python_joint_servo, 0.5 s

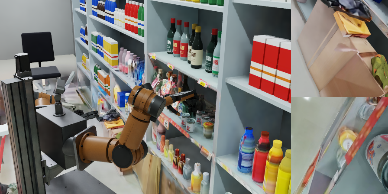R joints 79 65 95 100 -144 35 109, 655 -426 95, 13 -10 -99, -83 53 -17, 73, tips -95 -70 153, -119 -144 157, -94 -163 153, -37 -90 42, -19 -109 34. L joints -73 -99 -158 77 -140 -107 -27, 548 515 -279, 80 1 -60, 60 -1 80, 151, tips -95 46 167, -183 208 115, -160 232 111, -37 91 43, -19 109 35. Torso joints 167. Base. Head -30 19. Camera -811 -1671 893, 63 69 -34, 74 -68 0
right.servo_j([1.378, 1.138, 1.656, 1.742, -2.505, 0.613, 1.896])
right.gripper.move(0.073)
right.move_thumb(-0.095, -0.070, 0.153)
right.move_index(-0.119, -0.144, 0.157)
right.move_middle(-0.094, -0.163, 0.153)
right.move_ring(-0.037, -0.090, 0.042)
right.move_little(-0.019, -0.109, 0.034)
left.servo_j([-1.267, -1.724, -2.766, 1.337, -2.446, -1.875, -0.470])
left.gripper.move(0.151)
left.move_thumb(-0.095, 0.046, 0.167)
left.move_index(-0.183, 0.208, 0.115)
left.move_middle(-0.160, 0.232, 0.111)
left.move_ring(-0.037, 0.091, 0.043)
left.move_little(-0.019, 0.109, 0.035)
torso.move(0.167)
base.move(0.000, 0.000, 0.000)
head.move(-0.519, 0.331)

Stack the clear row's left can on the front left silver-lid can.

right.servo_j([1.398, 1.128, 1.643, 1.733, -2.496, 0.571, 1.869])
right.gripper.move(0.072)
right.move_thumb(-0.095, -0.070, 0.152)
right.move_ring(-0.038, -0.091, 0.042)
left.move_thumb(-0.094, 0.046, 0.167)
left.move_index(-0.183, 0.207, 0.116)
left.move_middle(-0.159, 0.232, 0.112)
left.move_ring(-0.037, 0.091, 0.042)
left.move_little(-0.019, 0.109, 0.034)
base.move(0.000, 0.000, 0.001)
head.move(-0.517, 0.330)
